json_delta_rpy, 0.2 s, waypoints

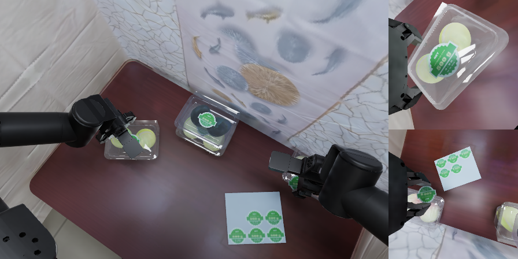R 461 -134 121, 0 0 -100, 96 27 0, 48. L 322 454 39, 7 21 -98, -95 31 -1, 99. Camera 178 53 980, 28 18 -94, 53 -85 0

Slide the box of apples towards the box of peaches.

{"right": {"position": {"x": 33.1, "y": -20.7, "z": 2.2}, "rotation": {"roll": -0.5, "pitch": 0.0, "yaw": -1.9}, "grip": 0.35}, "left": {"position": {"x": -25.8, "y": -33.1, "z": -2.0}, "rotation": {"roll": -2.0, "pitch": 0.7, "yaw": 0.1}}}
